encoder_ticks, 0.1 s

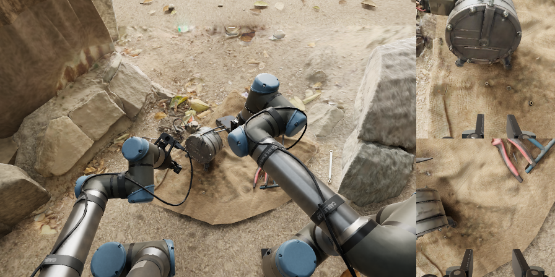R joints -57 -79 -108 -83 101 88, 388 -144 298, -9 14 -99, -82 -57 0, 45. L joints -86 -65 -139 -49 73 40, 361 113 204, 30 -29 -91, -62 -78 4, 28. Camera -112 -24 1110, 55 0 -83, -1 -100 -1
1403,1152,823,1106,3199,3054,45,1073,1308,461,1490,2882,2498,28

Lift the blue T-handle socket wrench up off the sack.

1403,1152,823,1106,3199,3054,45,957,1299,540,1416,2913,2463,29
